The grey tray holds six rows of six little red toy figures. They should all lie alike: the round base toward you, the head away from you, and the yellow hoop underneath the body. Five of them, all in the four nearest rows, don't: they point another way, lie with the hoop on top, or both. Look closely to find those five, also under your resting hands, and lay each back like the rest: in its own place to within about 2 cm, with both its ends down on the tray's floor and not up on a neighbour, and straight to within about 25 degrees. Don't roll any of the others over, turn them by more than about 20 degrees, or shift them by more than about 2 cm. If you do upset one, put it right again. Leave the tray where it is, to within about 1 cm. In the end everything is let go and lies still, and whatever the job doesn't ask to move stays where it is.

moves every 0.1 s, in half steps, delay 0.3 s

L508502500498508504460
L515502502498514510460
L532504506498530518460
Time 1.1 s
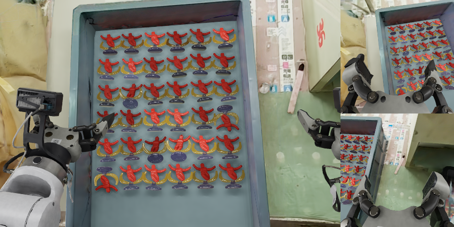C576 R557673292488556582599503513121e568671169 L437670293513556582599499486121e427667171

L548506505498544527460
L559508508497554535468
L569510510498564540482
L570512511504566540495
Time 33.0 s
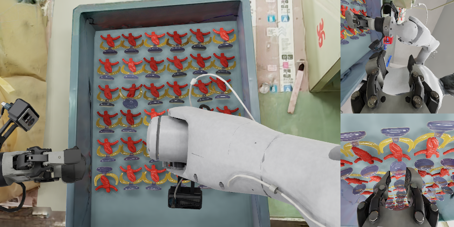C576 R483715275492600503400492504029e542601245 L446654266597519513517402513046e367598194

R500492500500500500495
R500486500500500500506
R499468499
R499452499500502503500
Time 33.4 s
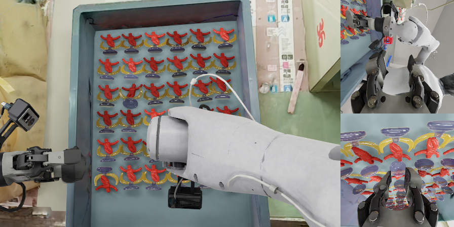C576 R483714275492600503400492504029e542600245 L446654266597519513517402513046e367598194

R500432497502506514500
R505420493503510524500
R508410485504516543500
R508406479506520557500e652458488
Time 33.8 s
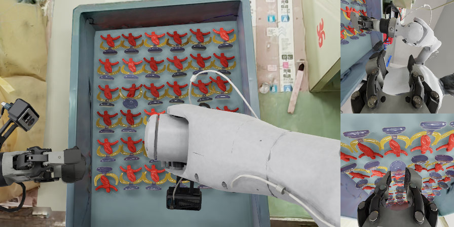C576 R483706274488599504401488505029e549595246 L446654266597519513517402513046e367598194

R518406472504524567500e671484470 L512504495497498500500
R520408468501524572500 L523508490494496497500
R521418467498524575500 L548516475488494492500
R522426468496522575500 L566524466483492488500
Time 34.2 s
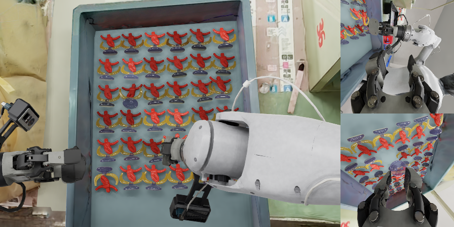C576 R483688270452587512414451516029e574589243 L447654266597519514517402514046e367598194

R524440467490518575500 L590530455481492485500
R524450467487516574500e591588430 L602532455478490485500
R522464471489512565500e563584442 L594528460481492488500
R518470475489510556500 L578522469485496489500
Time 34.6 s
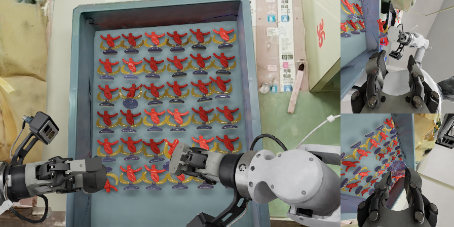C576 R484672265418554520450417524029e598595234 L457657261597515518510403522046e367599195

R513484485493506539500 L552512485492498494500
R510494491495504524500 L533508494e505520512
R504496499497502511500 L514504498e501514501
L506500497
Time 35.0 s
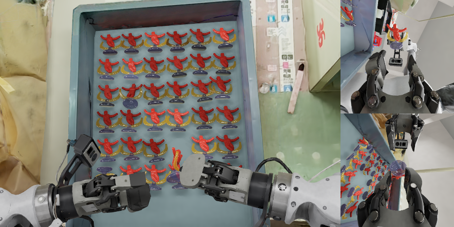C576 R488664259404512523496406533029e610609224 L475662255597509522501406534046e369603201

R501498504
hold
hold
hold
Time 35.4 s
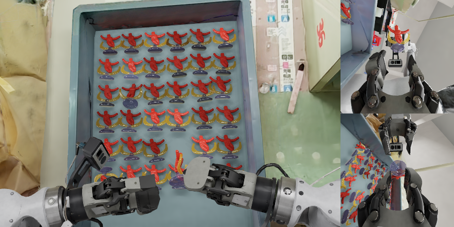C576 R488663258403508524501406534029e610612223 L476662254597509522501406534046e370605202

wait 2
L508500503503500500500
L517502506506498500500
L532502508
L542502507504500499500
L537500504
L527502502
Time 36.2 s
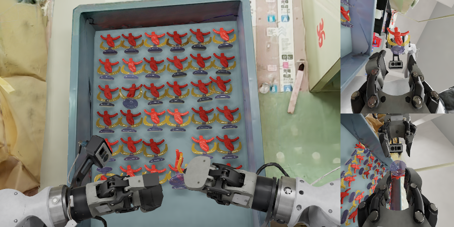C576 R488663259403508524501406534029e610612223 L479663256597509523501405532046e371605204

L511502503500500500495
L504502502500500500495
L500502503500500500492
L500502500500500500492
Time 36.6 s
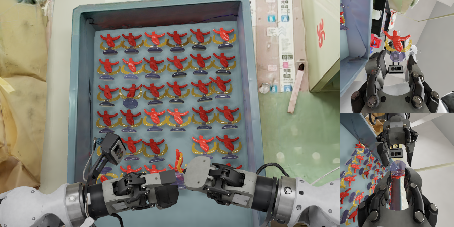C576 R488663259403508524501406534029e610612223 L485663257597508523500405530044e373607208

L500500500500500500492
L500500500500500500492
L500500500500500500492
L500500500500500500492
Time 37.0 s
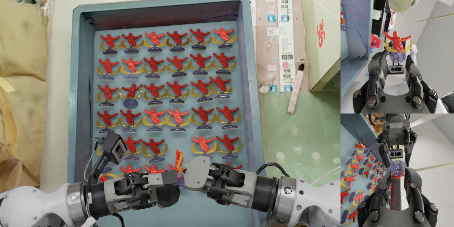C576 R488663259403508524501406534029e610612223 L485663257597508523500405530034e373608208

L500500500500500500492
L500502500500500500495
R500498500500500500518 L500502500500500500506
R500498500500500500518
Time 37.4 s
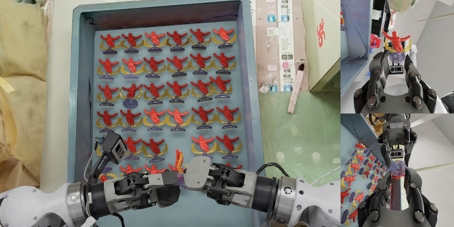C576 R488663259403508524501406534029e610612223 L485663257597508523500405530030e373608208

R510498496500500500512 L493500498
R520498492 L483500496500500503500
R534500490492502500500 L476506500502500517500
R544500489480502499500 L477510505503500527500
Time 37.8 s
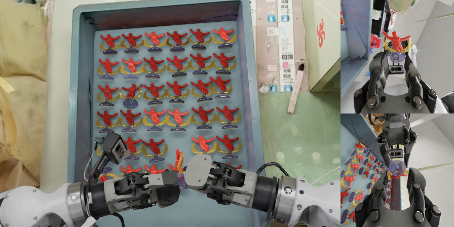C576 R489663259403507524501406534045e612612221 L485663257597508523500405530030e373607208

R544500492463504499500 L484516515507500543500
R540500496450506499500 L489526521510502558500
R527498497436508502500 L500526527512504566500
R518500499428510501500 L509528530513506570500
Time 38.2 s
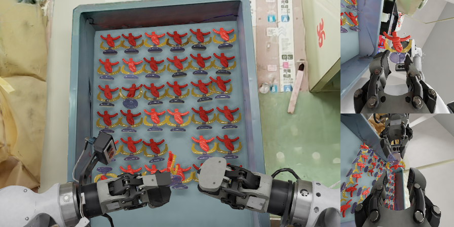C576 R496663257404512524501412548045e616610216 L481668257593529523521407530030e371603206

R511496500426510503500e514500476 L516534529511512571500
R511496503428512501500e511504479 L517540530508514571500e561500596
R511496503428514504500 L517548530504516572500e585504610
R511498500428516507500 L521556529501518569500
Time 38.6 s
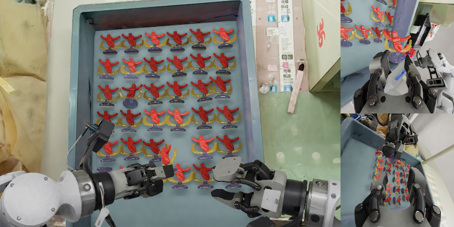C576 R501663256405523521506448585045e620607211 L479677262566571522568430523030e376599214

R511500503428516507500 L519564529500518568500
R513502505428516507500 L516570529497516568500
R513500505430516510500 L513566523496514555500e675448578
R513500502430516513500e502510493 L505556526498512545500
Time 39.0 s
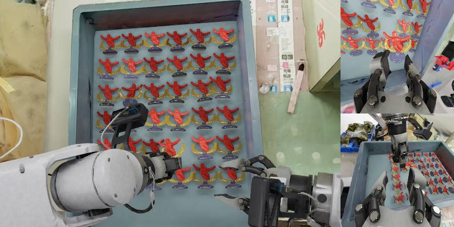C576 R503663257406530517518503598045e621607208 L480690268522596518596476513030e397597235

R514504503427514513500e502514496 L498538518500506530500
R514504503427514515500 L501526510501504516500e568482508
R511504503429512517500 L498512507500502506500e542476502
R510506499429510517500 L497500506
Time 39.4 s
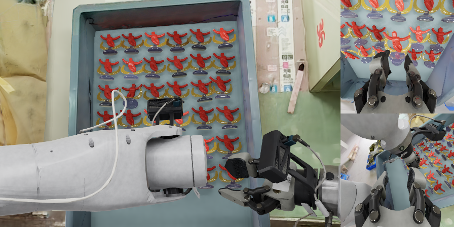C576 R505662257405529511526555579045e621607208 L482702271492599514600508506030e424591247

R511508498427508518500 L497498503
R511506498427506521500 Le524476500
R511508500428504520500e491526508 Le533468497
R510508499428502520500e491532505 L497496506
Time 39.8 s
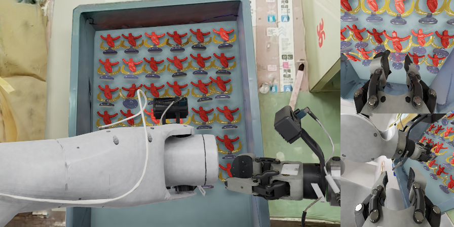C576 R508662258402520506521591536045e620609209 L482703272489598514599510505030e432588248

R508506500437502520500
R507508499446500518500 Le531472496
R504506499463498510500 Le540464493
R501506499477498505500 L494496505
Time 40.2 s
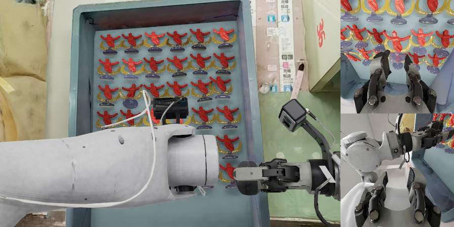C576 R510662258400506502506599485045e619613211 L482703272489598514599511505030e435585248

R499502499490498504500
Le520484495
Le520486495
hold
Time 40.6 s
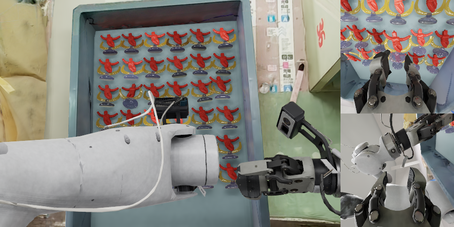C576 R511663258400501501501594466045e618615212 L482703272489598515599510505030e438582247

hold
hold
hold
hold
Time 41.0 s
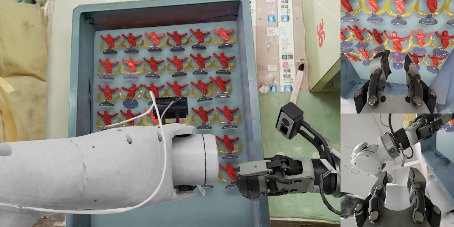C576 R511663258400501500500594466045e617615212 L482703272489598514599510505030e440581247

hold
hold
L501512501499494501500
L504524504497490503500
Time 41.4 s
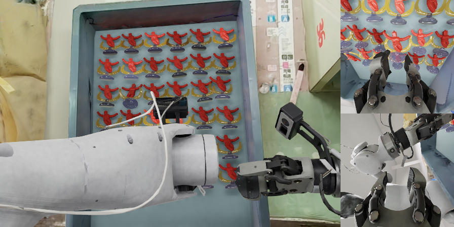C576 R511663258400501500500594466046e617615212 L482703272489598514599510505030e441581247

L503542506497492503500e537526501
L501552504497494503500e541532500
L496540501
L497526500
L499512501500500500514
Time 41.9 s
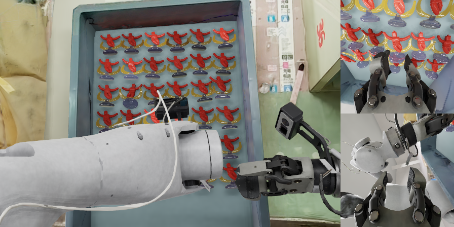C576 R511663258400501500500594466045e617615212 L483710273487598512599512510030e445585247

L500504503500500500512e516494496
L501502501501500499508e516492496
L498498504
hold
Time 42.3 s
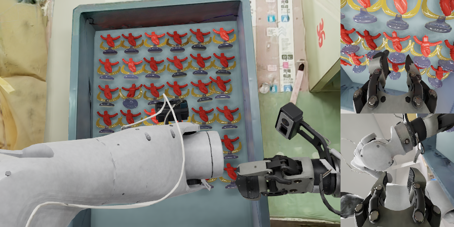C576 R511663258400501500500594466046e617615212 L483713272487599510599512511041e447587247

hold
hold
hold
L501494501
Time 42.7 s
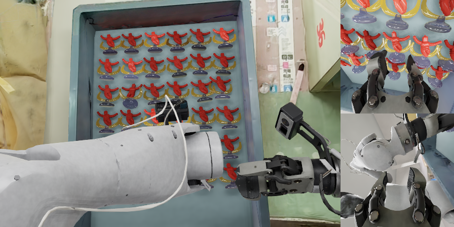C576 R511663258400501500500594466046e617615212 L482713273487598511599512511041e449586247

L503486500
L497470497500500503500
L490458493
L466450490501502507500
L442448488501504513500e496436484
L410458485502508520500e496438481
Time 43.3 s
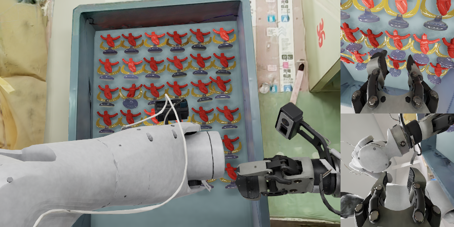C576 R511663258400501500500594466045e617615212 L482708272486598511599513510041e448581246

L385468484502510526500
L376490481500508527500
L378504482502506526500
L399518482501506521500
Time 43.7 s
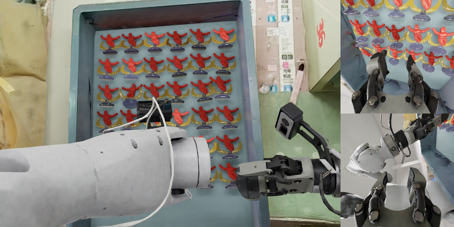C576 R511663258400501500500594466045e617615212 L465700269474596514596526505041e446572244

L418524485499504517500e515510502
L449524489498502510500e523512501
L471518492498502507500
L489510497
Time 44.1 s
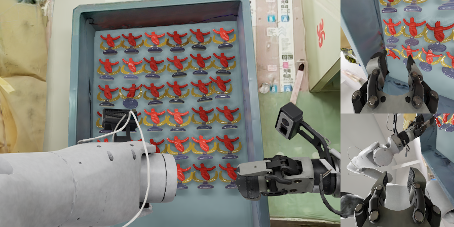C576 R511663258400501500500594466046e617615212 L445702266461591516592539502041e445571243

L497504500
hold
hold
hold
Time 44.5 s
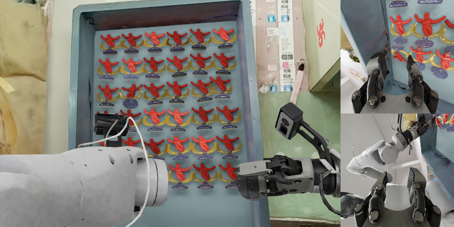C576 R511663258400501500500594466046e617615212 L442704265458590516591542501041e447572244

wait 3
L496510501
L490520504
L481536506
L476546509
L477540505
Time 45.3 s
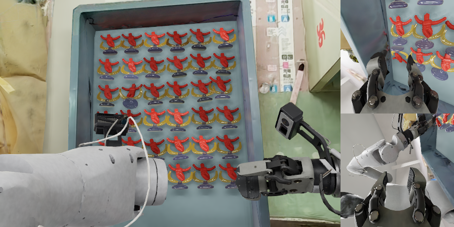C576 R511663258400501500500594466046e617615212 L441706266458590515591542501041e447575244

L484528504
L491514502503498500495
L496504501503498500495
L499500499500500500492
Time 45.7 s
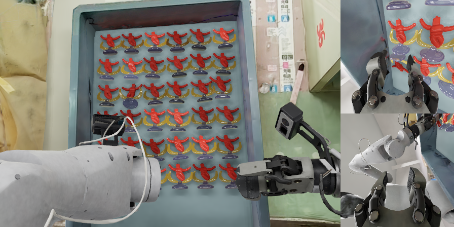C576 R511663258400501500500594466046e617615212 L437714267458590515591542500041e446580246

L499500499500500500492
L499500499500500500492
L499500499500500500492
L499500499500498500495
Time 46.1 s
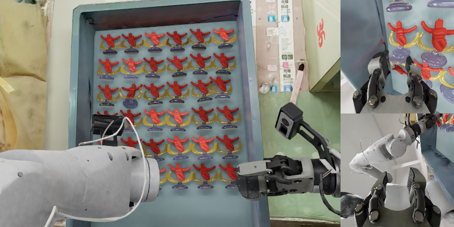C576 R511663258400501500500594466046e617615212 L437714268458589517591542501033e446581246

L499500499500500500495
L500500500500500500506
hold
hold
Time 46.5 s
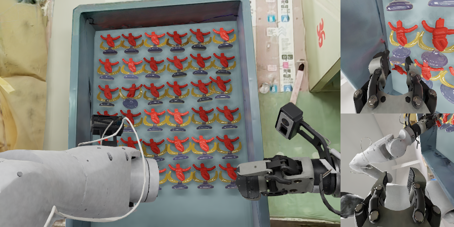C576 R511663258400501500500594466046e617615212 L437714267458589516591542501032e446581246

L500492500
L500484500
L503466500
L504454499
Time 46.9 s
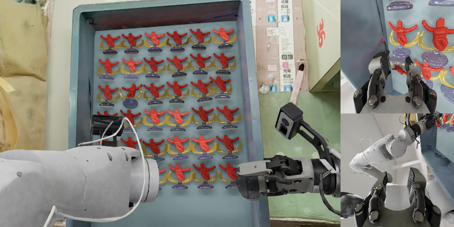C576 R511663258400500500500594466046e617615212 L436714267458589516591542501032e446580246

L513444485500498500500
L522440468497496500500
L542456442496496498500
L554472426497496500500
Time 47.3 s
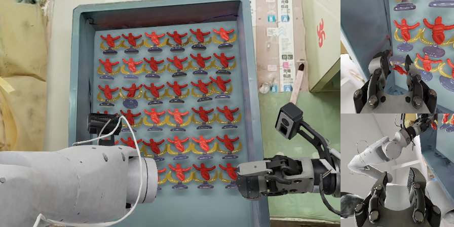C576 R511663258400500500500594466046e617615212 L437706266458589516590543502032e446574244

L553496424496498498500e540494490
L546510435496498498500e541508495
L526514460
L517516477
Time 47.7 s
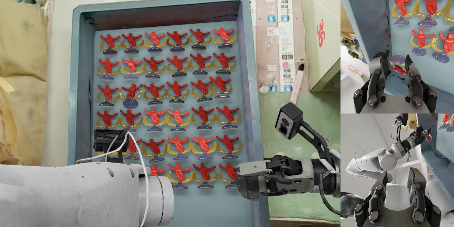C576 R511663258400500500500594466046e617615212 L446700252458590512591542504032e449568242

L507510490
L504504496
hold
hold
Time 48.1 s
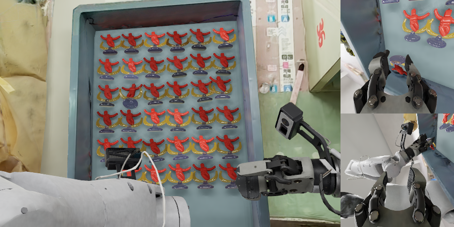C576 R511663258400500500500594466046e617615212 L450703246457590510590542504032e453570242

hold
L503510500
L501518501
L499532501
L499544501
L499544501
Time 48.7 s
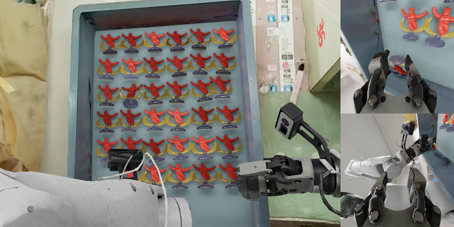C576 R511663258400500500500594466046e617615212 L450704246458590510591542504032e454573242

L497540500
L499528501
L500516500e490524507
L500506503500502503514e487514507
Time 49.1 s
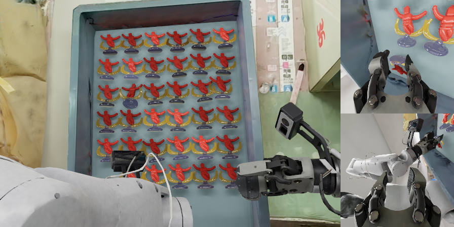C576 R511663258400500500500594466046e617615212 L450713247458590510591542504032e455579244

L500502500499500501510
L503502500500500500505
hold
hold
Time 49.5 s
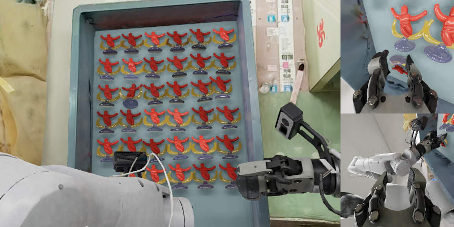C576 R511663258400500500500594466046e617615212 L450715247457590510590543504042e454582245

hold
L503492500
L506486497
L510472496499498493500
L513460496499498487500
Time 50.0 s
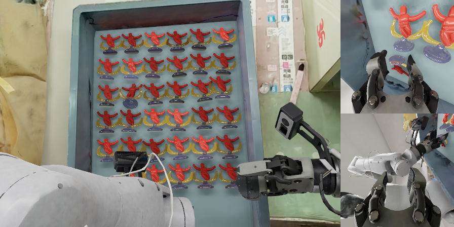C576 R511663258400500500500594466046e617615212 L450714247457590511590543504042e453581245

L504454502498496472500
L500456500496494455500
L480462502492488442500
L470472500490486433500
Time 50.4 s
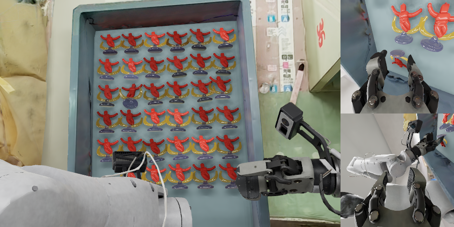C576 R511663258400500500500594466046e617615212 L453708246468594509595532504042e444574243

L465486500491486443500
L468498497491488454500e377514464
L480508499494494473500e423520479
L484512501498494486500
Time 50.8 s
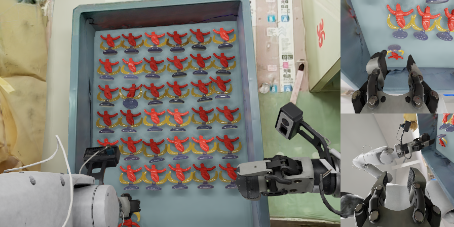C576 R511663258400500500500594466046e617615212 L451703246512599502599488510042e419566239

L496508498499498493500
L493504498
hold
hold
